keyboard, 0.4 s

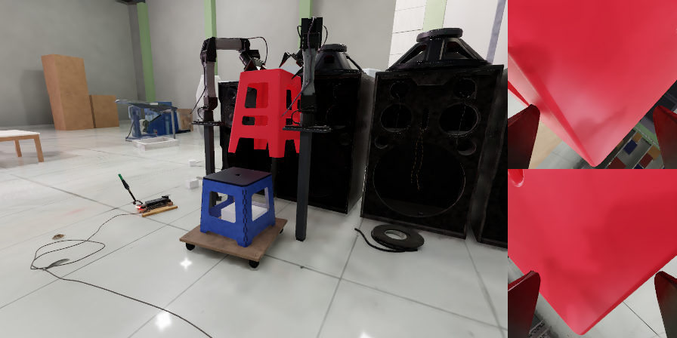R 180 -174 1484, -61 74 27, 74 66 -14, 87. L 1 -165 1605, 48 69 -54, 55 -71 -44, 87. Camera 684, 0 24 97, 100 0 0

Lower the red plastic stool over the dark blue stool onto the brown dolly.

R> a9 r22 s17 i1 L> a14 r23 s13 i2 q1
